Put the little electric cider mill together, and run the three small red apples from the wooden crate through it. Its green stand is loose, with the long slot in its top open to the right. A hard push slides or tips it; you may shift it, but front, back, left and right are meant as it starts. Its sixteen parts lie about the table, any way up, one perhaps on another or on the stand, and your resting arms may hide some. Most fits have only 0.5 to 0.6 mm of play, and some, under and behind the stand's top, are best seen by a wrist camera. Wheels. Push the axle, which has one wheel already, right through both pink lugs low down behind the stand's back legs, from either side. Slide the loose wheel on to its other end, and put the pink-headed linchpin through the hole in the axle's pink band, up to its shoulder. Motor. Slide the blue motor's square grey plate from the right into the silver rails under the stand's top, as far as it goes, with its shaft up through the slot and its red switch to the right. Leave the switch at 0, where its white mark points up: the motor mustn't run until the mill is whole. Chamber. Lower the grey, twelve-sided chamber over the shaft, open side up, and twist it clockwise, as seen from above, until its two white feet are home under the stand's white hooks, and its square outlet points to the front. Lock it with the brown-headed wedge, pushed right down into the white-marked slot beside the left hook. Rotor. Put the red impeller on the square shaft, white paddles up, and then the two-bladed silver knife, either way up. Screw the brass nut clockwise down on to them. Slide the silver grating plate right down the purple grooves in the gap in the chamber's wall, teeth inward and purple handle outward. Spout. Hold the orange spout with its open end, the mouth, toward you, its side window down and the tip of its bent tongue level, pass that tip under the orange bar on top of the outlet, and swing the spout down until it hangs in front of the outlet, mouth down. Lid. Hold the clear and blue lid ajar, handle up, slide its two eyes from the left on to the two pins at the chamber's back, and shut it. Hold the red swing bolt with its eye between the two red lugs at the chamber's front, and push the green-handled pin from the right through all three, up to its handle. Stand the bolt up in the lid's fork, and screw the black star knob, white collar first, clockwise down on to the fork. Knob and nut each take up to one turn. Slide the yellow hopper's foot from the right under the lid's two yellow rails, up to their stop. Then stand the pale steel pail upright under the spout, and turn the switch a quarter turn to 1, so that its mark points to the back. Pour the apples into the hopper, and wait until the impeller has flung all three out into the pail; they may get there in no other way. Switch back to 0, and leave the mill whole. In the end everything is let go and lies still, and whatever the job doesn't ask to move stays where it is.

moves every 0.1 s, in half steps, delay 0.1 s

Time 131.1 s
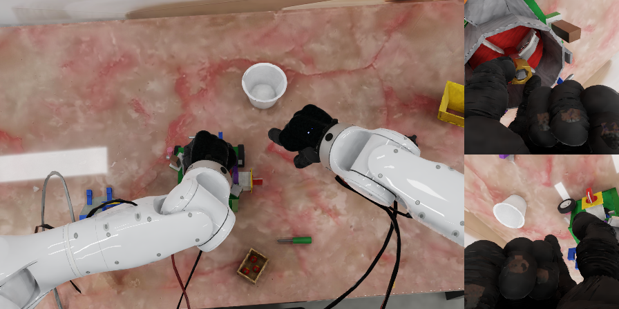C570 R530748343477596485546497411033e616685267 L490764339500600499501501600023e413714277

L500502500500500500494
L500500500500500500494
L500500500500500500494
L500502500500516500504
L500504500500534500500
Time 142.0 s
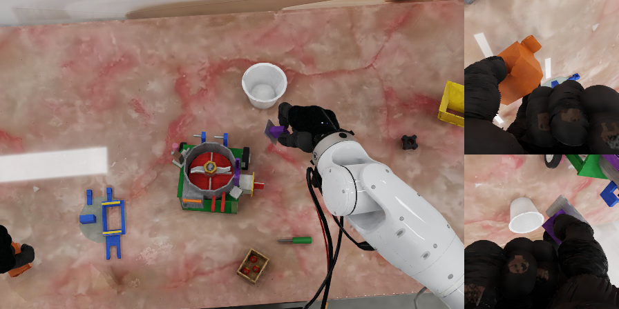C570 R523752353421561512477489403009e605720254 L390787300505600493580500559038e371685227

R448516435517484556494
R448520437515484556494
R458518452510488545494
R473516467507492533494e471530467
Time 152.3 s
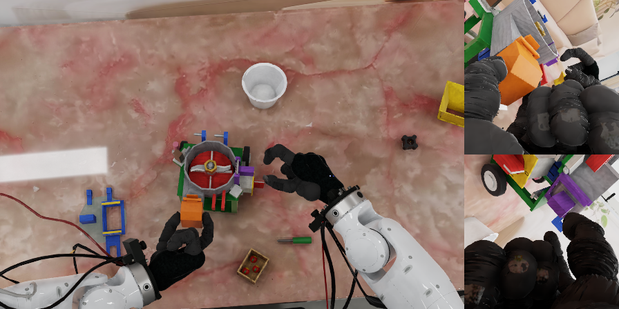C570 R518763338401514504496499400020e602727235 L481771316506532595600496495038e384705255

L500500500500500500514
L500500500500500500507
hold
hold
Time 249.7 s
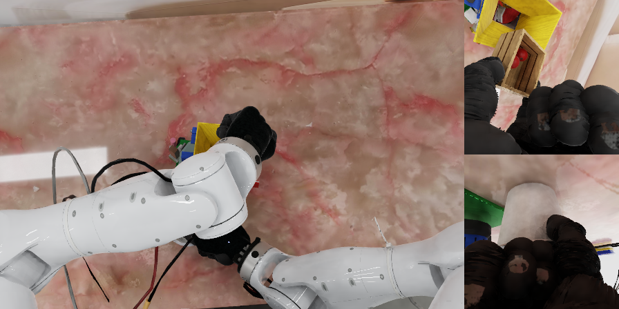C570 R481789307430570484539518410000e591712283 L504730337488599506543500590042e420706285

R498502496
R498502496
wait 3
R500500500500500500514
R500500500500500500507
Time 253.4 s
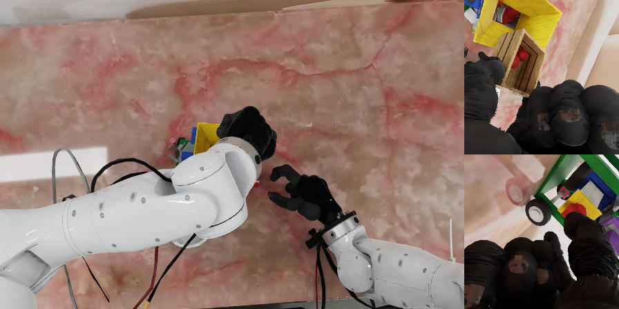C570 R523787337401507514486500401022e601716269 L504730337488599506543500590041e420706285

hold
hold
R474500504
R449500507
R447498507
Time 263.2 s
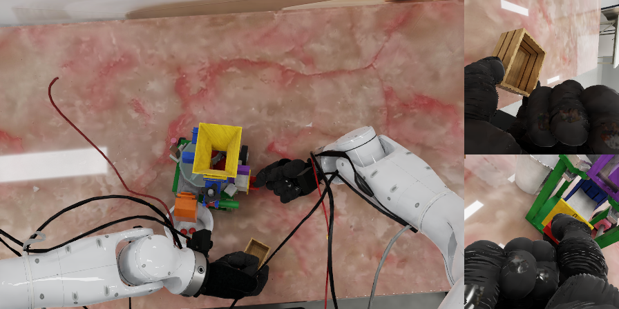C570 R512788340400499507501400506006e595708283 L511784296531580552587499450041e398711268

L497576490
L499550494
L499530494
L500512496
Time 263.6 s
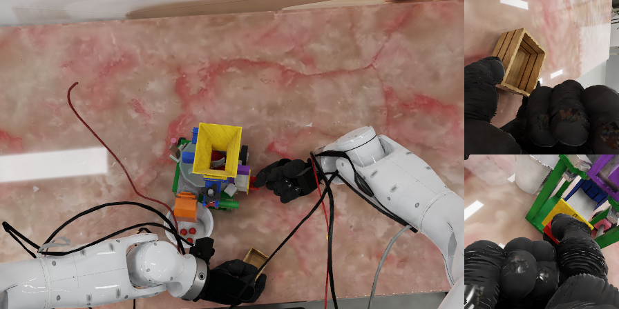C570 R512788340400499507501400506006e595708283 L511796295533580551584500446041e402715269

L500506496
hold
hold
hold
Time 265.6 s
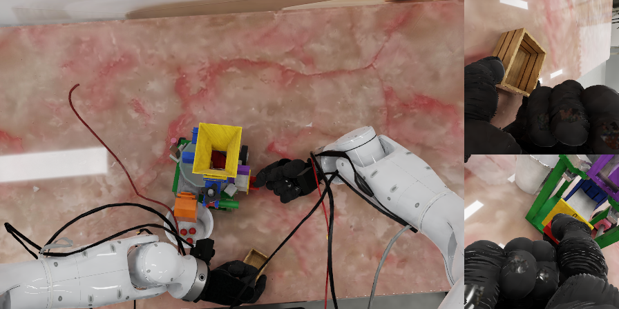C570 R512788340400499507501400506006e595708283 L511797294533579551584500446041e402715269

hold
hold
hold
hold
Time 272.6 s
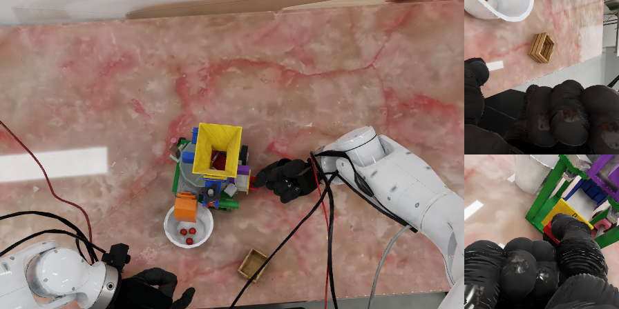C570 R512788340400499507501400506006e595708283 L474777288532580551584500446057e376693246

hold
hold
hold
hold
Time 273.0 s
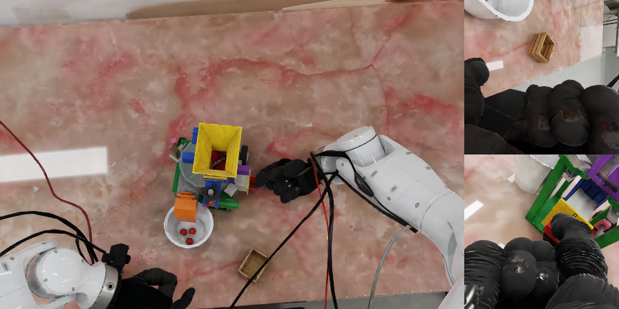C570 R512788340400499507501400506006e595708283 L474777288532580551584500446057e376693246

hold
hold
hold
hold
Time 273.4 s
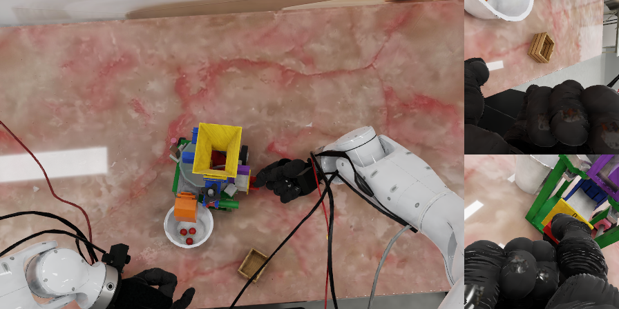C570 R512788340400499507501400506006e595708283 L474777288532580551584500446057e376693246

hold
hold
hold
hold
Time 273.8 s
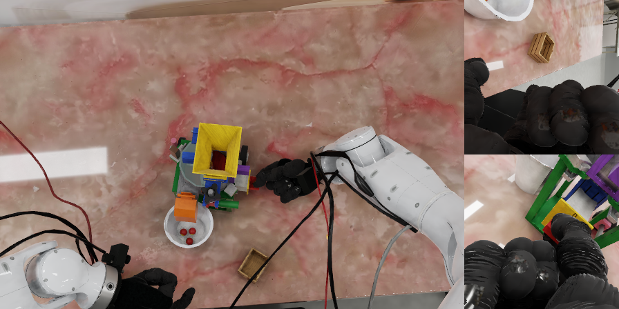C570 R512788340400499507501400506006e595708283 L474777288532580551584500446057e376693246

hold
hold
hold
hold
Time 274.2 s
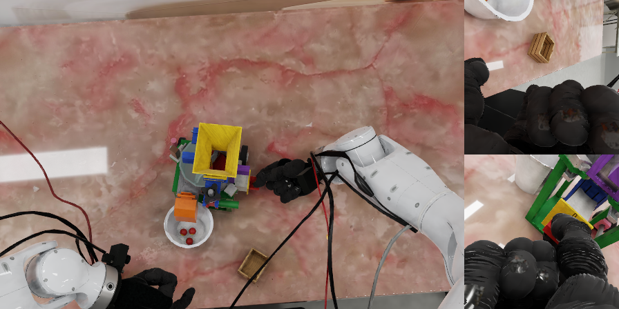C570 R512788340400499507501400506006e595708283 L474777288532580551584500446057e376693246

hold
hold
hold
hold
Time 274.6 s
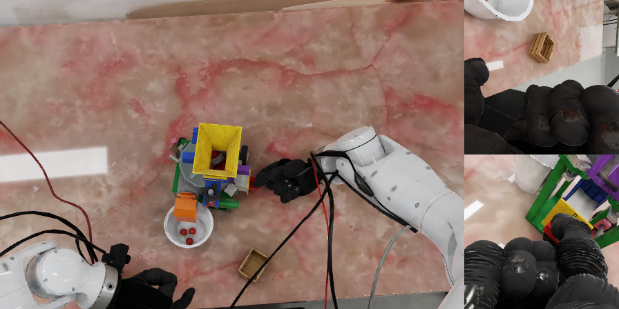C570 R512788340400499507501400506006e595708283 L474777288532580551584500446057e376693246

hold
hold
hold
hold
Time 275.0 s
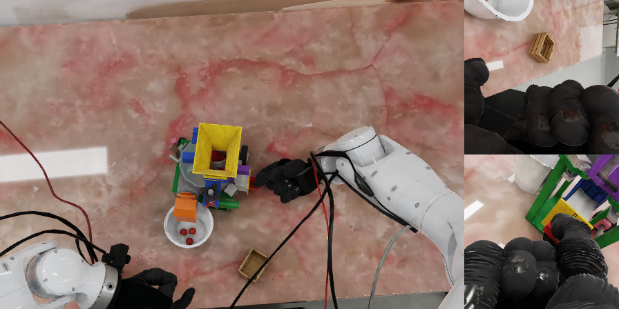C570 R512788340400499507501400506006e595708283 L474777288532580551584500446057e376693246

hold
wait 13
R498498500524500496497
R498496500547500492497
R501496492555498493497
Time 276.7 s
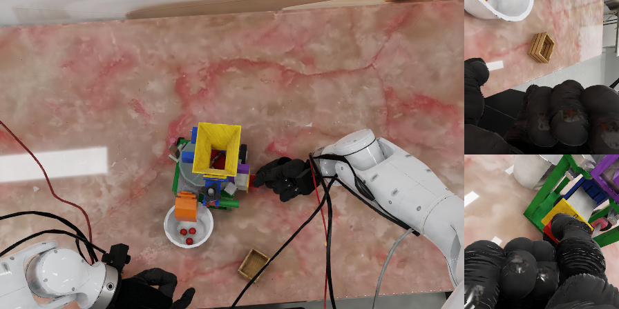C570 R512788341400501507499400493006e597707281 L474777288532580551584500446057e376693246

R501496490555498495497
R499496490555500495497
R499498488555500493497
R499498488553500493497
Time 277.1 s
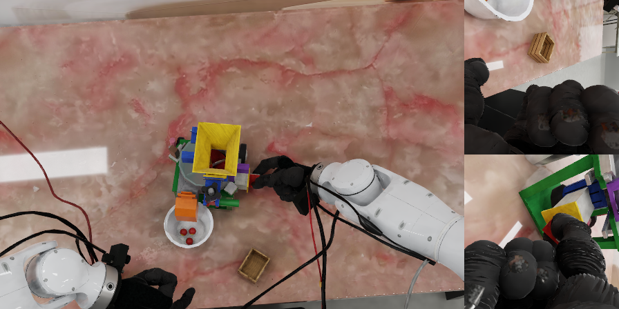C570 R512787341400503507494412453006e603707274 L474777288532580551584500446057e376693246

R499498488553500493497
R497500488553498493497e505524470
R497500488555498495497e501528472
R497500488553500497497
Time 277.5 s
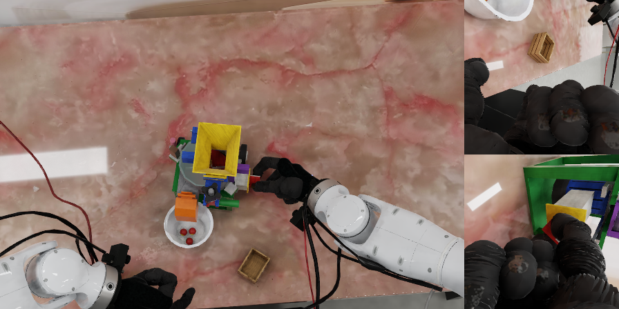C570 R513786341401507508489439422006e605710270 L474777288532580551584500446057e376693246

R495502488553500495497
R495502489553500495497
R495502491555500495497
R495502491555500495497
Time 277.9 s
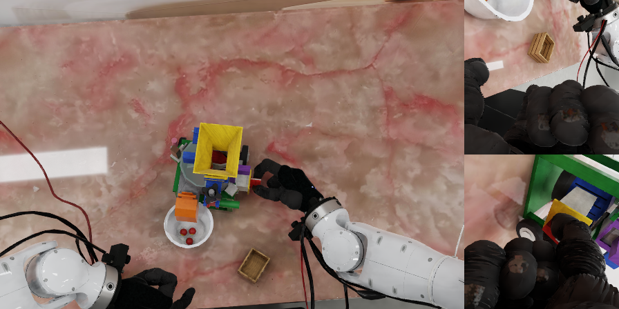C570 R513786340401508511487476404006e602716267 L474777288532580551584500446057e376693246

R493504493555500495497
R494504495530500497497
R494504495506500501497
R494500497
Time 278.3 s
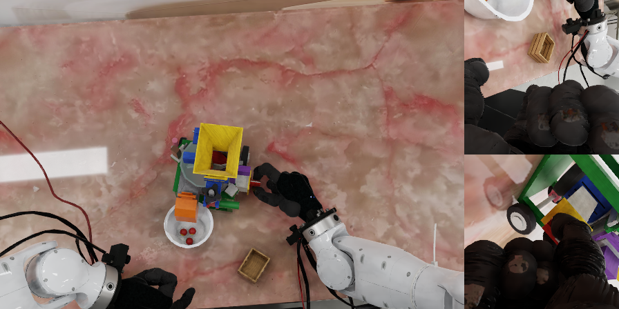C570 R513786339401507514487505401006e597722267 L474777288532580551584500446057e376693246

R496500498
R496500498
R496500498
R496500498
R496500498
R496500498
hold
R498500498500500500514
R498500500500500500509
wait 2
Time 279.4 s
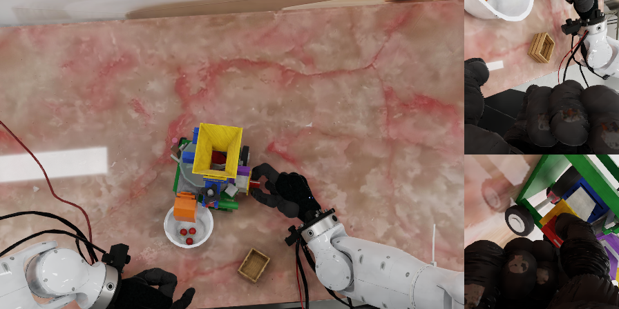C570 R512786339401507513487505401010e597722267 L474777288532580551584500446057e376693246

hold
hold
R506504501500500500511
R508508501500500500511
R518508498500500498509
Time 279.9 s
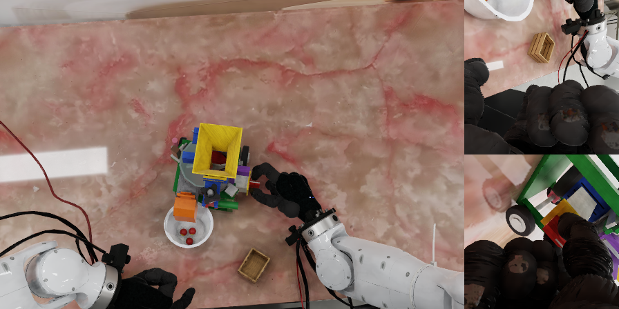C570 R512786339401507513487505401016e597722266 L474777288532580551584500446057e376693246

R526506496500500498505
R555502493
R577502489
R592490486
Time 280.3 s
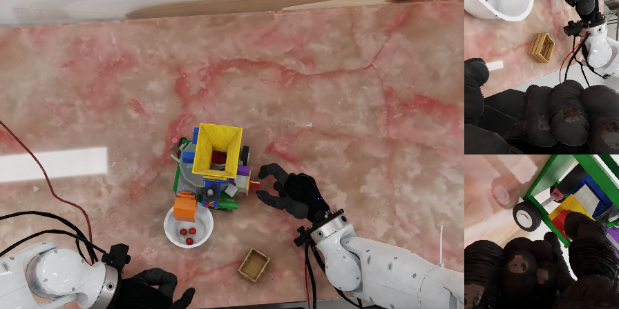C570 R518786338401507513488505401022e599720265 L474777288532580551584500446057e376693246

R590478486
R571470488
R553470489
R529480493
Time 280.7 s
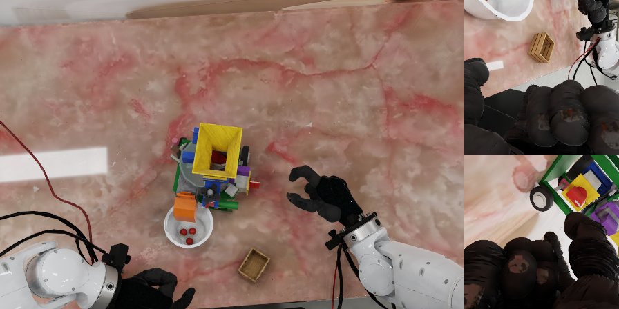C570 R533782335401507513487505401022e607713262 L474777288532580551584500446057e376693246

R514492499
R504498502
R502498502
hold
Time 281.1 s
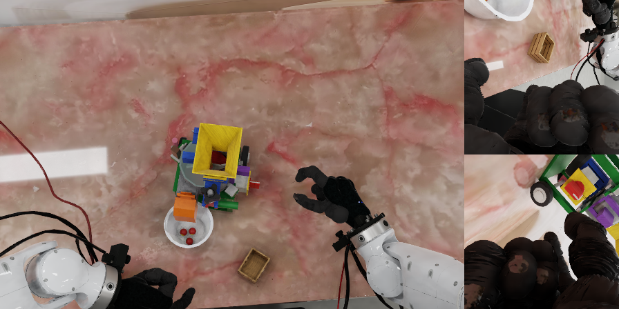C570 R535781335401507513487505401022e609711261 L474777288532580551584500446057e376693246

hold
hold
hold
hold
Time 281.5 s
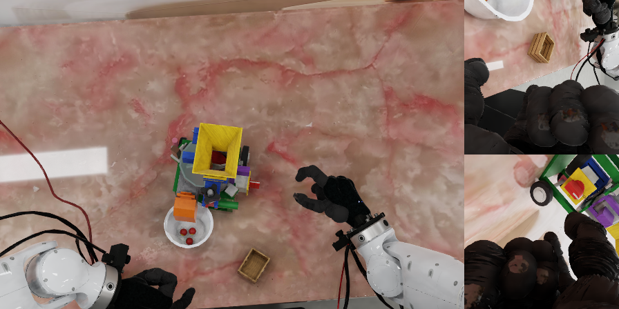C570 R535781335401507513487505401022e609711261 L474777288532580551584500446057e376693246

hold
hold
hold
hold
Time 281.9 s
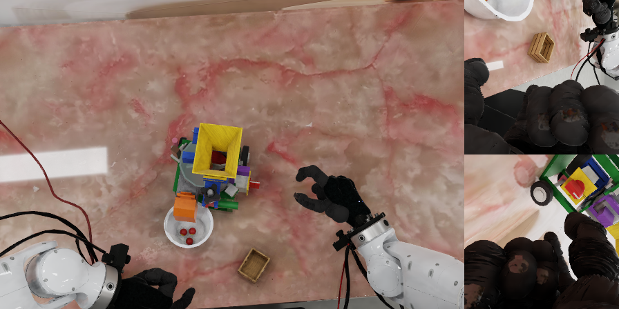C570 R535781335401508513487505401022e609711261 L474777288532580551584500446057e376693246

hold
hold
hold
hold
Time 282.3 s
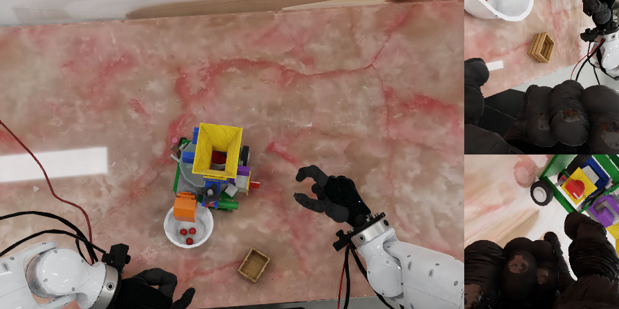C570 R535781335401508513487505401022e609711261 L474777288532580551584500446057e376693246

done
